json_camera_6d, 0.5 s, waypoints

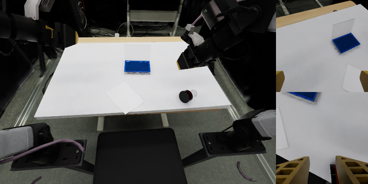R 175 -98 479, -41 31 86, 86 -18 48, 32. L -240 -183 411, 45 -22 86, 88 28 -39, 94. Camera 462, 3 -60 -80
{"right": {"position": [0.175, -0.098, 0.479], "rotation": [-0.302, -0.934, 0.189, 0.860, -0.182, 0.476], "gripper": 0.032}, "left": {"position": [-0.240, -0.183, 0.411], "rotation": [0.162, -0.934, -0.319, 0.877, 0.285, -0.388], "gripper": 0.094}}

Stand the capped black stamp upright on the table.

{"right": {"position": [0.214, -0.075, 0.487], "rotation": [0.273, -0.758, 0.592, 0.910, 0.403, 0.096], "gripper": 0.060}, "left": {"position": [-0.240, -0.183, 0.411], "rotation": [0.162, -0.934, -0.319, 0.876, 0.285, -0.388], "gripper": 0.094}}
